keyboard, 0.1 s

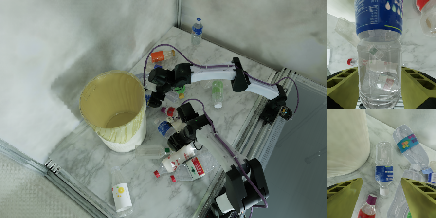R -70 920 621, -57 81 16, 9 -13 99, 78. L 56 906 375, -30 94 13, 76 16 63, 60. Camera 1029, -1 86 51, 100 1 0

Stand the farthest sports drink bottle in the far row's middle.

R> f9 i2 x1 L> x7
